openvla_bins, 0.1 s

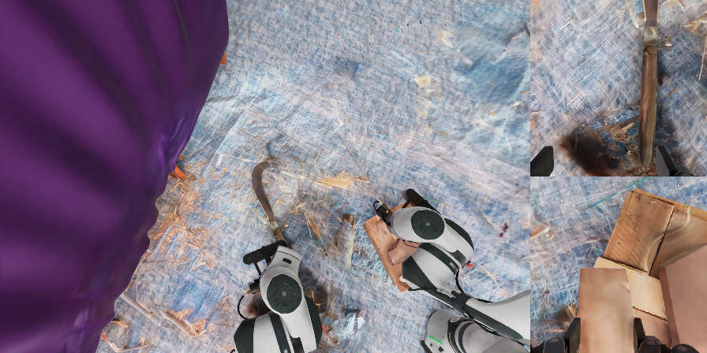R 420 159 1056, 14 14 98, 69 70 -20, 49. L 23 299 944, -4 20 98, 93 -36 11, 89. Camera 1258, 0 -27 -96

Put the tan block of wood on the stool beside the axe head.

127 131 136 128 128 128 24 128 128 128 128 128 128 254
